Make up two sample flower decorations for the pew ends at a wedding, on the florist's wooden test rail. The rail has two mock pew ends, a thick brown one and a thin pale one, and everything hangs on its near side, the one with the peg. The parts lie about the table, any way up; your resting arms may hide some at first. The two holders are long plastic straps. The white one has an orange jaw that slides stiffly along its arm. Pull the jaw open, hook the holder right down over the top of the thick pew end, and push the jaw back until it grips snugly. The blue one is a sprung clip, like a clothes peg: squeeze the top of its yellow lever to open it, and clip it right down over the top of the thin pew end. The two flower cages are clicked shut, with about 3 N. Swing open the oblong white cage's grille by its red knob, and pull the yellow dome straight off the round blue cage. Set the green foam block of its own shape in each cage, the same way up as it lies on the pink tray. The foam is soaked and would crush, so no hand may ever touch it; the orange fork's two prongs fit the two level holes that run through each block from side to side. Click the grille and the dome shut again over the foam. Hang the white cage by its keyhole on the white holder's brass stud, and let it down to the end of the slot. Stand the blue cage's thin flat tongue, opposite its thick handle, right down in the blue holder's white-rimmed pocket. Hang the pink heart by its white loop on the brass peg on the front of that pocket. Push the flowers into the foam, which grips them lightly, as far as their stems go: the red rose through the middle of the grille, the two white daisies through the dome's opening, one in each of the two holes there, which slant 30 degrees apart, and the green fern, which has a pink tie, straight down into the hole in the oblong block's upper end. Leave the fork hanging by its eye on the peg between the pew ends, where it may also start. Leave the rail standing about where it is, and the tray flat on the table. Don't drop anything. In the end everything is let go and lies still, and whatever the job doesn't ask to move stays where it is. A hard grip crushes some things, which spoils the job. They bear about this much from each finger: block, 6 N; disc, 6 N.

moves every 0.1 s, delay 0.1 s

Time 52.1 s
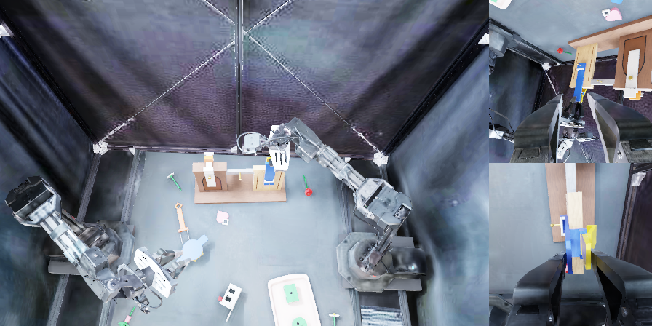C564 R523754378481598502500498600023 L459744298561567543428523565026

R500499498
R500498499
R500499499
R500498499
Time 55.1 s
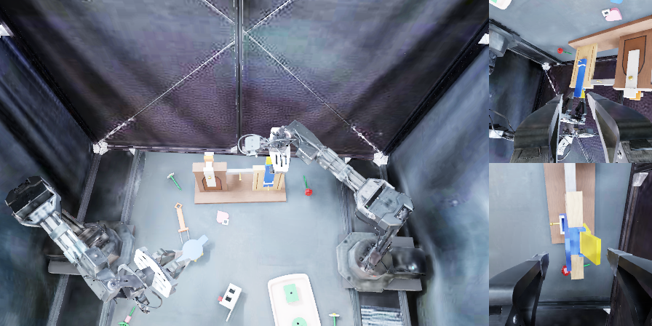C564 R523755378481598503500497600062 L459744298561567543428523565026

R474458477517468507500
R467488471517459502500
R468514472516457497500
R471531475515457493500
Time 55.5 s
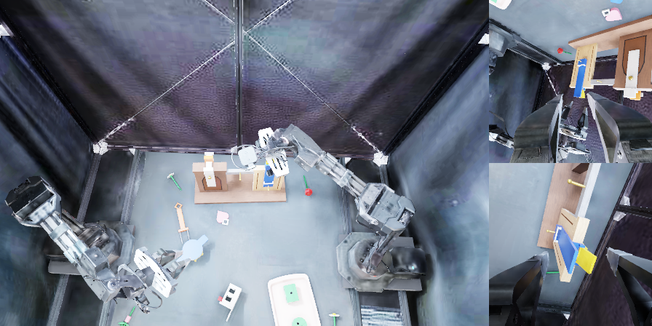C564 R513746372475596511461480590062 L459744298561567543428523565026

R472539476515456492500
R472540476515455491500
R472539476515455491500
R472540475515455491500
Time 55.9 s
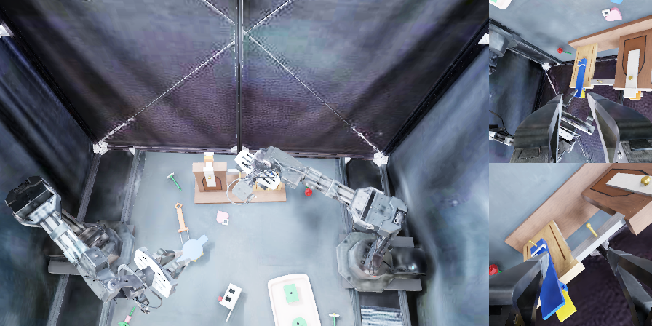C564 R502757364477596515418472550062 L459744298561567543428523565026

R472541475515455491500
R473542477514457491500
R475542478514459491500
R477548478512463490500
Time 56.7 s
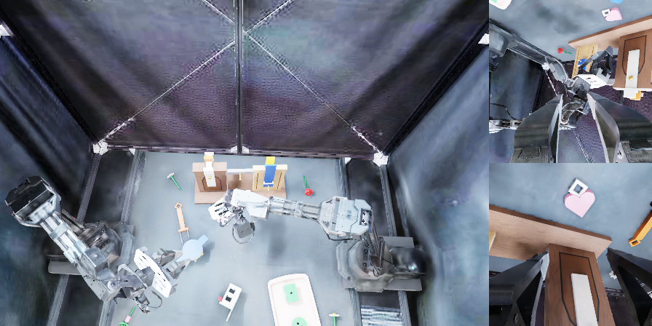C564 R481790348482596521412494454062 L459744298561567543428523565026

R492542496502491496500
R497523501502496499500
R501510501
R503502500
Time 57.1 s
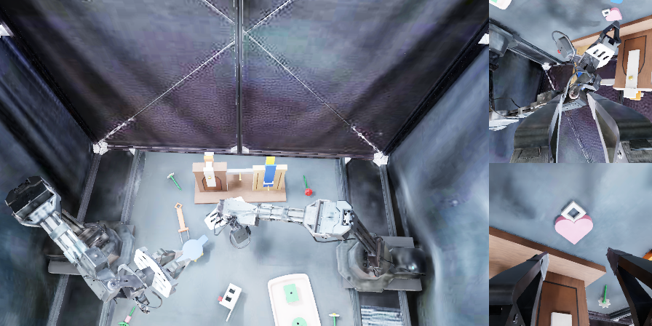C564 R478803347484597521416498445062 L459744298561567543428523565026

R503501499
R504501500
R504501500
R503502499
R501500498
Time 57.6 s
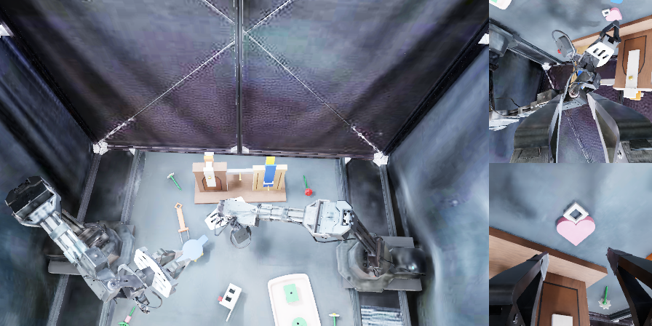C564 R478804347485597521417499445062 L459744298561567543428523565026

R500498498
R500498499
hold
R500498501
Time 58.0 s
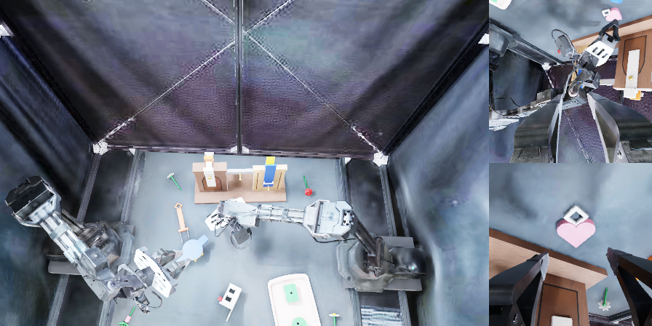C564 R478804347486597521417500444062 L459744298561567543428523565026

R500498501
R500498501
R499498501
R499498500
R499498500
R499498501
R500498501
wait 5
R500509500
R499517498499499500500
R499517499
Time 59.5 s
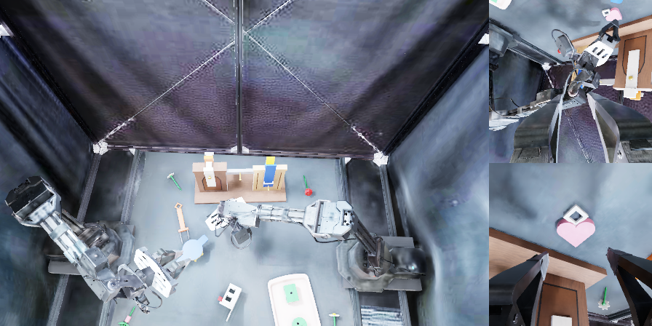C564 R478804347485597521417499444062 L459744298561567543428523565026

R499520501
R501523503
R500522504
R501520504
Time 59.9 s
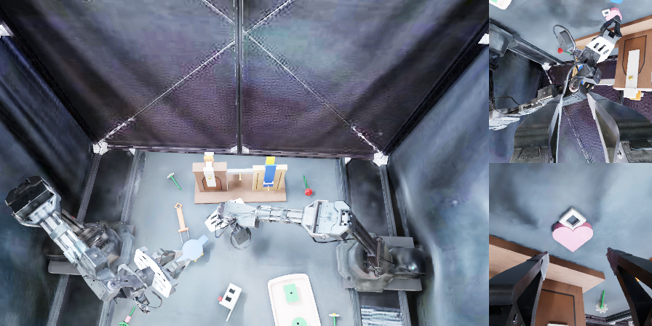C564 R477807347483596521418498443062 L459744298561567543428523565026

R502519504
R502518504
R502520502
R504521503500501497500
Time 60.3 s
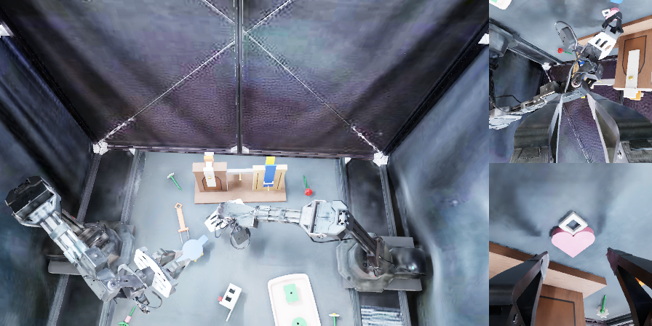C564 R477810347483596521418498443062 L459744298561567543428523565026

R504517502500501497500
R504514502500501497500
R504513500
R503511501
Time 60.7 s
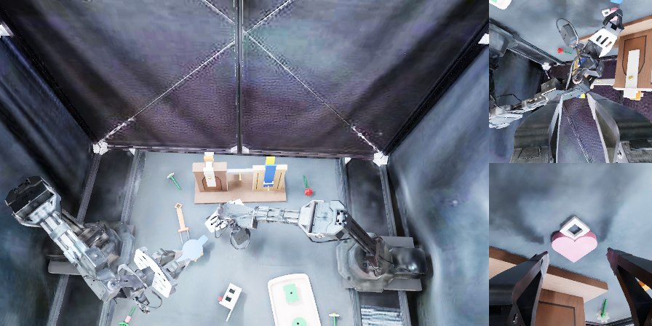C564 R477812347484596521418499442062 L459744298561567543428523565026

R503511501
R503511501
R501508500
R501504501
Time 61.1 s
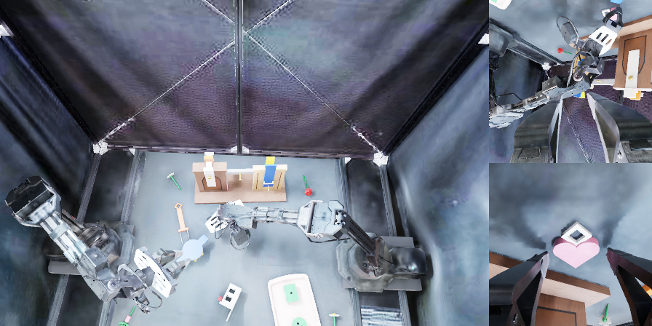C564 R477814347485597521418500443062 L459744298561567543428523565026

hold
hold
hold
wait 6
R500500500499500500460
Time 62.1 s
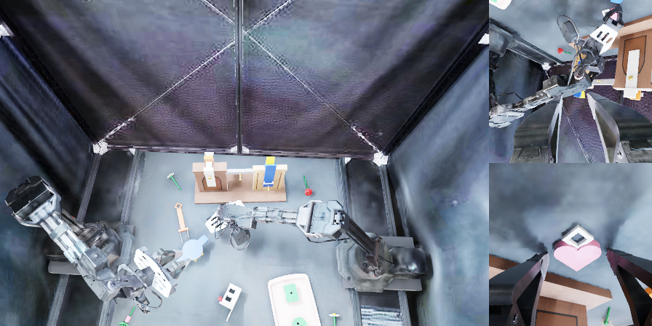C564 R477815348486597521418500443062 L459744298561567543428523565026

R500500500500500500460
R500500500500500500460
R500500499500500500460
R500500499500500500460
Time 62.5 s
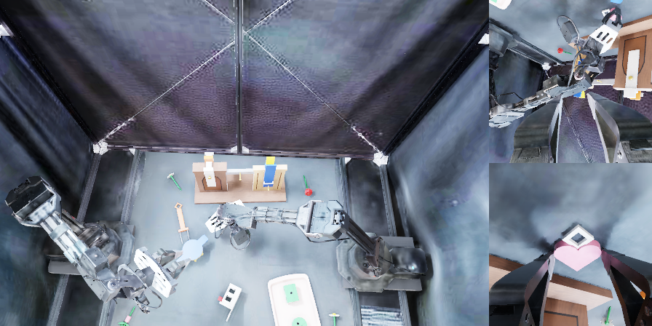C564 R477815348486597521418500443049 L459744298561567543428523565026

hold
R503476501497504503490
R506451502495508507490
R510450503491516513490
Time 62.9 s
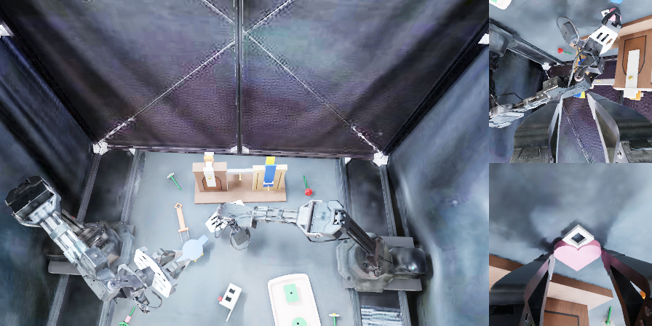C564 R478812348485597519416498445049 L459744298561567543428523565026

R513463504487523517490
R516483504482531520490
R517489503480536522490
R519493504479540523490
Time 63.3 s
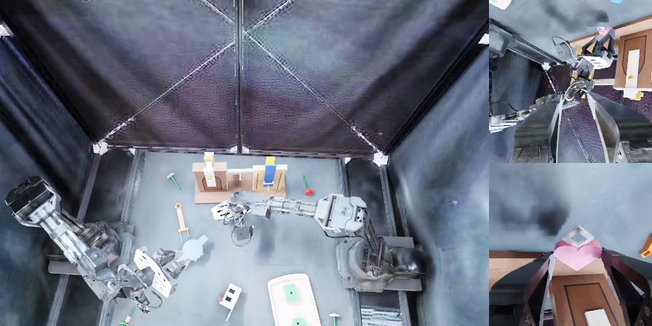C564 R482802349470595511407473475049 L459744298561567543428523565026

R519494503479541523490
R518493503480541522490
R519494504481542521490
R519495502481541521490
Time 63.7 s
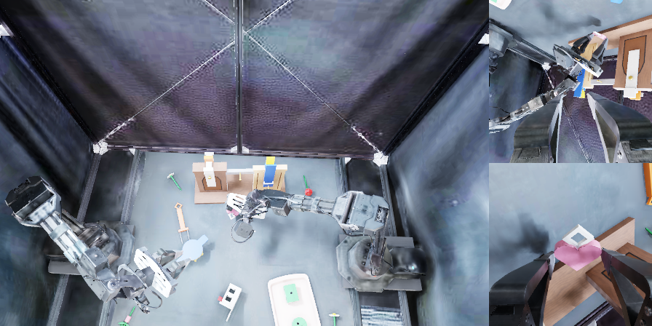C564 R488801351451587509416451523049 L459744298561567543428523565026

R518495501482540521490
R519496503483540520490
R520496504484540519490
R520497503486539519490
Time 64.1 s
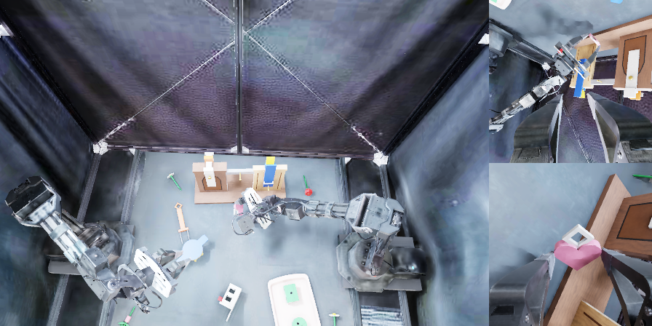C564 R495799353436574522460443572049 L459744298561567543428523565026

R520497502488538519490
R521497503490536519490
R521497503491535518490
R522499504493534518490
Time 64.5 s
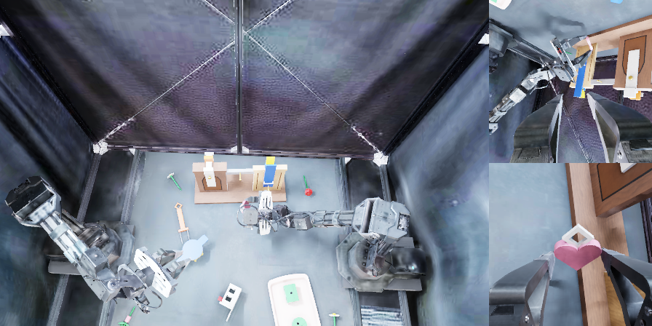C564 R501798354435563543512452587049 L459744298561567543428523565026

R523502504494534517490
R524503504496534517490
R525505504497533515490
R524503504499533516490
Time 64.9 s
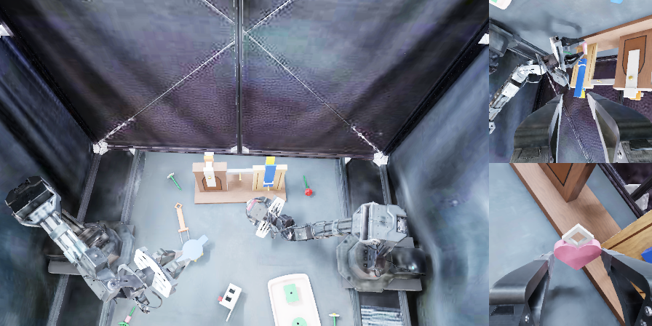C564 R508797356444552565557467575049 L459744298561567543428523565026

R523501505501533517490
R521499505504533518490
R521498504506533518490
R521498504508534518490
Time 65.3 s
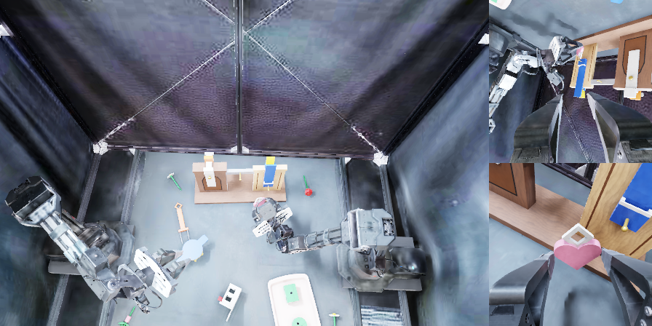C564 R516796358466541585589484544049 L459744298561567543428523565026

R522498504510535518490
R516500513508525512490
R510501521506515506490
R505502517503507502490
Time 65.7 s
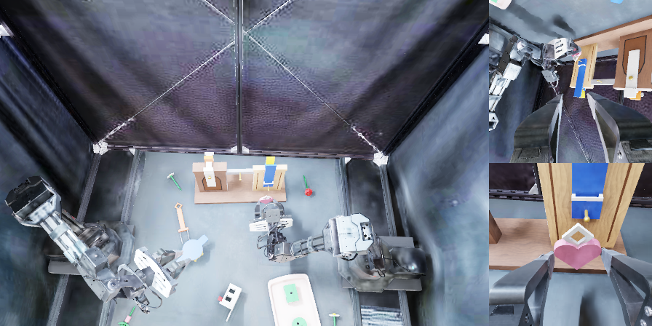C564 R521796359490529595599500510049 L459744298561567543428523565026

R504501511502504500490
R502501503
hold
hold
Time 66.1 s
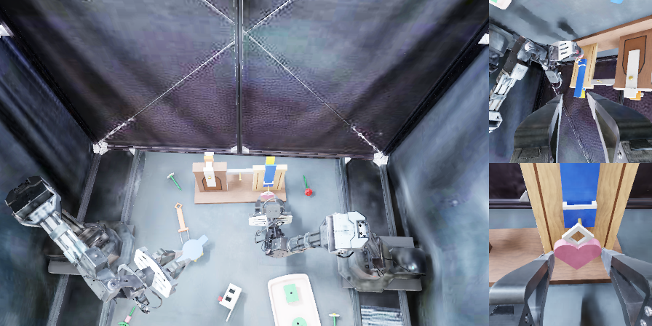C564 R523796364496527596600502503049 L459744298561567543428523565026

hold
hold
hold
hold
hold
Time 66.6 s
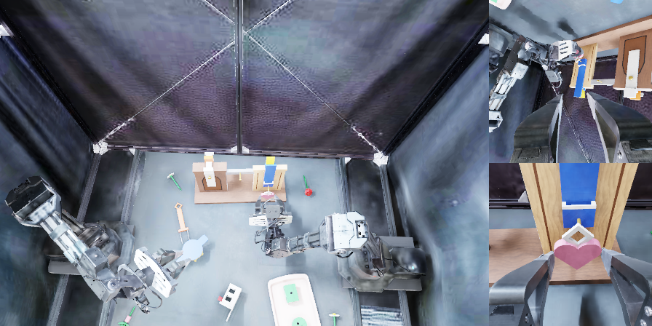C564 R523796364496526596600502503049 L459744298561567543428523565026

hold
R502501501
R503504501
R504503502
R503502501
R502501501
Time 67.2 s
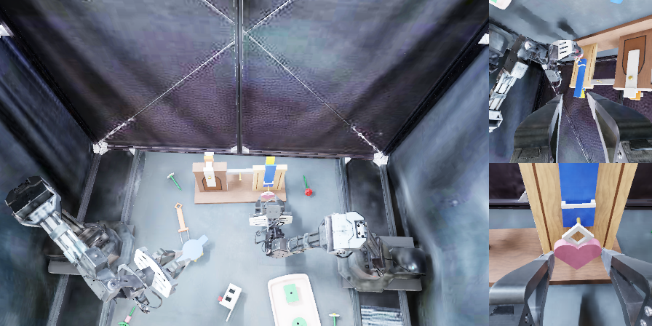C564 R523797364496526596600502504049 L459744298561567543428523565026

R502502501
R501502501
R502501501
R502501501
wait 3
R501500503
R501500505
R501500507
